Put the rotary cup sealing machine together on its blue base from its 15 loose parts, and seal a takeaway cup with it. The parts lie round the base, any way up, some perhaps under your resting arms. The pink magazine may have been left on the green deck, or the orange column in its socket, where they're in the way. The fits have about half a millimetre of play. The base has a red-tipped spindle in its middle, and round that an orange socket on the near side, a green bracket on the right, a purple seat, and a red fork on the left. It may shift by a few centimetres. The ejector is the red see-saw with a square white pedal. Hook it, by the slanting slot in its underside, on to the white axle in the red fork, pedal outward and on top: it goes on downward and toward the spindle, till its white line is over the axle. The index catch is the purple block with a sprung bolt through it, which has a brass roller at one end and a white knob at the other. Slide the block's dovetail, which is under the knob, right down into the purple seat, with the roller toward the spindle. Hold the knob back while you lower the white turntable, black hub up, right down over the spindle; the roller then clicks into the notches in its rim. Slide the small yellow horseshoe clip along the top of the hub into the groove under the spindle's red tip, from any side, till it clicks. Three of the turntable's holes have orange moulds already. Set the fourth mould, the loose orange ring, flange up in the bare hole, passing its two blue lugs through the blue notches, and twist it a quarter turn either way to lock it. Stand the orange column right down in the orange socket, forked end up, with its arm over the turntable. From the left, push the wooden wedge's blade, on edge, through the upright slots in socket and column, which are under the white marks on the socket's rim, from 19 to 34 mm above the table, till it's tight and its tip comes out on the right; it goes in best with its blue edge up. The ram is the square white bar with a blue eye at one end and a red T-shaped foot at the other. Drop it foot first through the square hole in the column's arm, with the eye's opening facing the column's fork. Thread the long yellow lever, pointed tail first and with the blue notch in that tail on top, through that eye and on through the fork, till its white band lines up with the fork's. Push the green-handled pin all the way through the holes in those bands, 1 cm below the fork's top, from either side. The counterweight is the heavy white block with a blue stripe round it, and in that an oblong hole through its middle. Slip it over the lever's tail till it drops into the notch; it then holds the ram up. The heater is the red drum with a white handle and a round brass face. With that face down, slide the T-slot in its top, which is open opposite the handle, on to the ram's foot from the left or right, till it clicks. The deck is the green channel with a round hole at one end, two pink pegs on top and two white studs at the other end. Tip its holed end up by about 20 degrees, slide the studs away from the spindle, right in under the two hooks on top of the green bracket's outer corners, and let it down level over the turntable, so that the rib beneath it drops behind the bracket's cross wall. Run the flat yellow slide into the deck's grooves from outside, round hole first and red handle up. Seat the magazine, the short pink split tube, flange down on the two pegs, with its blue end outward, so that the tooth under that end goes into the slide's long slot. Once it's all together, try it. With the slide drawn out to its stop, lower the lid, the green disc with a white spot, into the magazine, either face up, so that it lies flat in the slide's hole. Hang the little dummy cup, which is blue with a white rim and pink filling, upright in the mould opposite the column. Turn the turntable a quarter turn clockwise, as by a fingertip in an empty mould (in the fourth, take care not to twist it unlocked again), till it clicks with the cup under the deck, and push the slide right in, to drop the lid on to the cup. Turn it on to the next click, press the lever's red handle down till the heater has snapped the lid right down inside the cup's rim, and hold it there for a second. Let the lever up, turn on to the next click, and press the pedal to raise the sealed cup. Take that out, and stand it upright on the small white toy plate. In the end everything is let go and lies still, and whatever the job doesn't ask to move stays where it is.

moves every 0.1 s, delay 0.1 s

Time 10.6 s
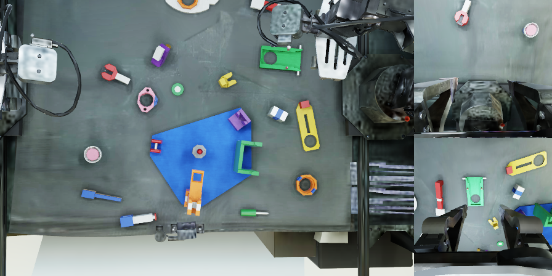C587 R561668299499600502487502401051 L428653281507600498501502600063

R491520533500504499500
R492519532500504498500
R495520532500504498500
R497521533500504499500
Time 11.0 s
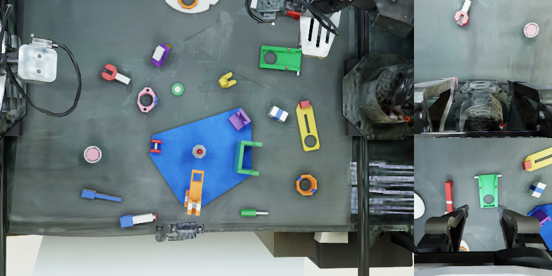C587 R559676311504600501482502402047 L428653281507600498501502600063

R498520532500504499500
R501521532499504499492
R504522533499504499492
R504520530499504499500
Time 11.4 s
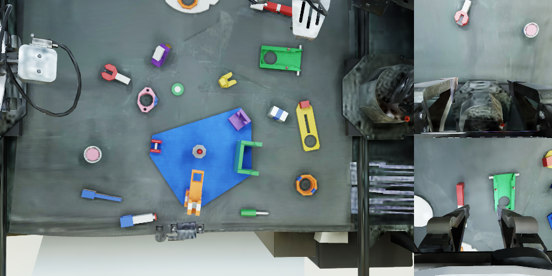C587 R560685322506600499478501402040 L428653281507600498501502600063

R505519526500504499500
R504517522
R503515519500502500500
R503512516
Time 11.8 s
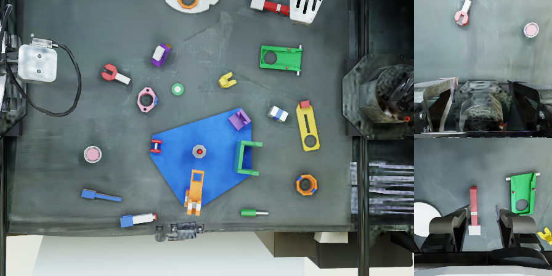C587 R562691329508600499475501403039 L428653281507600498501502600063

R502508511
R501507507
R500507505
R501508503
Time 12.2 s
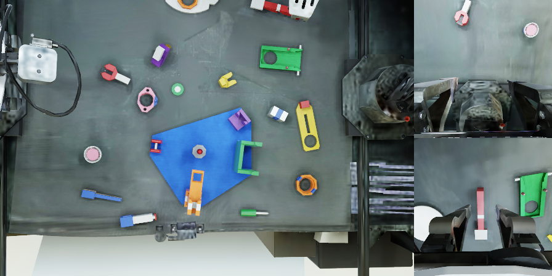C587 R562695332508600499474501404039 L428653281507600498501502600063

R502509502
R503509501499501500500
R504509501
R503507500
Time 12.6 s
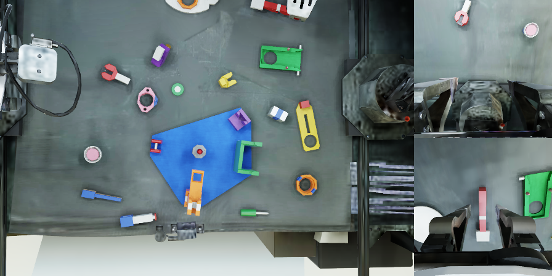C587 R563698333508600499473501404039 L428653281507600498501502600063

R502504499
R502502498
R502502498
hold
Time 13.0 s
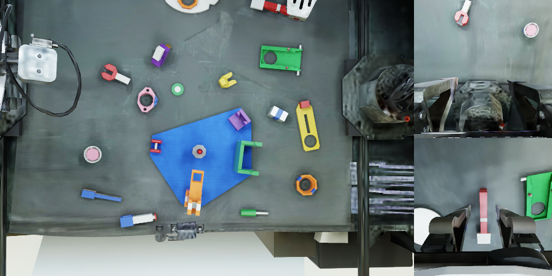C587 R563699333508600498473501404039 L428653281507600498501502600063

R502501499
hold
R502501498
R501500498
R501500498
R501500498
R501500498
R501500498
R502500498
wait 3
R500508500
R500516501
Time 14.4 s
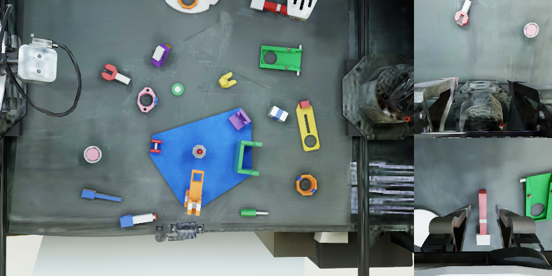C587 R563699333508600498473500404039 L428653281507600498501502600063

R499522501
R500523501
R500516500
R501514500
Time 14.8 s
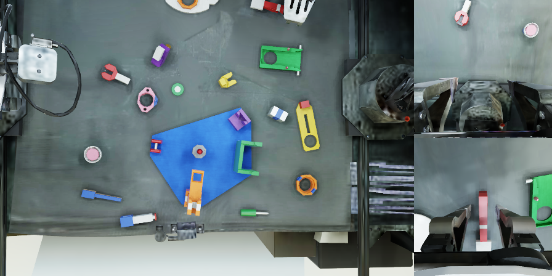C587 R563706333507600498473500404039 L428653281507600498501502600063

R501513500
R500512500
R500510500
R501510500
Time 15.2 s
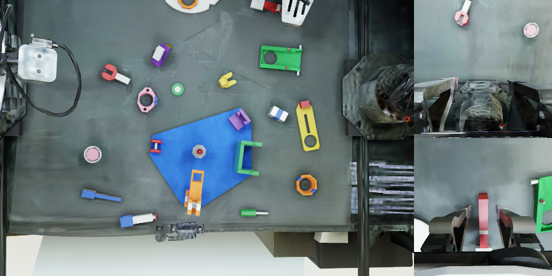C587 R563710333507600498473500404039 L428653281507600498501502600063

R501510499
R501510499
R500507500
R500506499
